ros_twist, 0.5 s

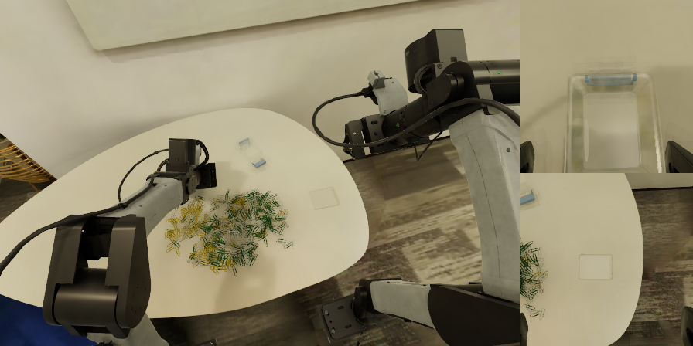R 276 -277 295, 44 0 -90, -1 -100 -1, 98. L 460 100 50, 61 -10 -79, -18 -98 -1, 83. Camera 12 27 701, 52 -14 -84, -27 -96 0

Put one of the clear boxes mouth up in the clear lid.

right_twist: {linear: {x: 0.000, y: 0.000, z: 0.000}, angular: {x: 0.00, y: 0.00, z: 0.00}}
right_gripper: {position: 0.098}
left_twist: {linear: {x: 0.017, y: -0.003, z: -0.021}, angular: {x: 0.00, y: 0.00, z: 0.00}}
left_gripper: {position: 0.082}
